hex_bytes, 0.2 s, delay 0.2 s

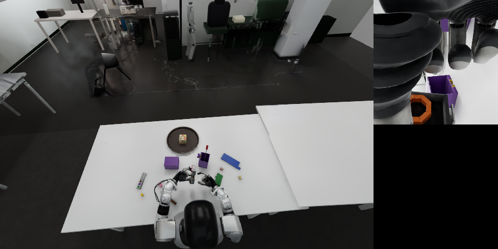R 59 955 347, -100 -7 5, -3 -26 -97, 51, tips -10 -70 134, -11 -135 132, 4 -79 86, 19 -84 84, 33 -87 74. L 12 919 357, 100 6 -6, 5 21 98, 39, tips -13 71 136, -15 124 135, -1 79 85, 14 83 83, 28 83 77. Camera 1062, -1 77 64, 100 2 0

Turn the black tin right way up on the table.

7FC80980B7F67E57FC590800800800800800800800800800800800800800800800800800800800800800FFF800800800800800800800800800800800800800800800
